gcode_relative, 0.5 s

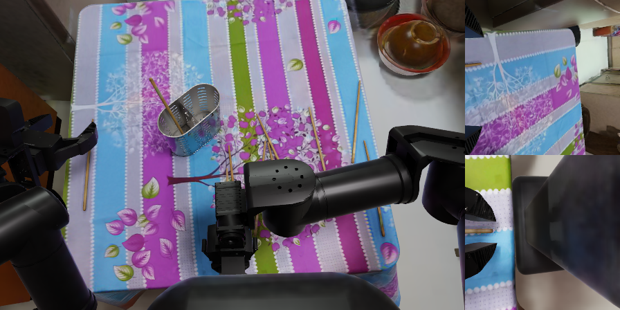R 141 15 31, -35 2 -94, 5 100 1, 25. L 469 319 117, 76 -25 -60, -29 -96 4, 94. Camera 151 10 769, 30 -3 -95, -9 -100 0

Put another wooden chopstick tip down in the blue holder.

T1 G91 G1 X0.6 Y-0.9 Z-8.6 A0.1 B0.0 C0.6 S18.5
